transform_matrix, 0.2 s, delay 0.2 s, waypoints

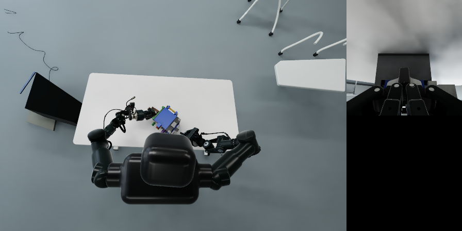R 275 -113 68, 44 56 -71, -79 62 0, 3. L 416 61 96, 26 -89 -38, 23 -32 92, 0. Camera 10 -45 1283, 31 0 -95, 2 -100 1
right matrix: -0.432 -0.788 0.438 0.275 -0.558 0.615 0.557 -0.113 -0.708 -0.004 -0.706 0.068; gripper: 0.003
left matrix: 0.937 0.235 0.259 0.416 0.326 -0.320 -0.889 0.061 -0.126 0.918 -0.377 0.096; gripper: 0.000

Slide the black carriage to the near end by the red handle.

right matrix: -0.428 -0.795 0.431 0.275 -0.566 0.607 0.558 -0.112 -0.705 -0.005 -0.709 0.068
left matrix: 0.941 0.226 0.254 0.409 0.318 -0.321 -0.892 0.053 -0.120 0.920 -0.374 0.097
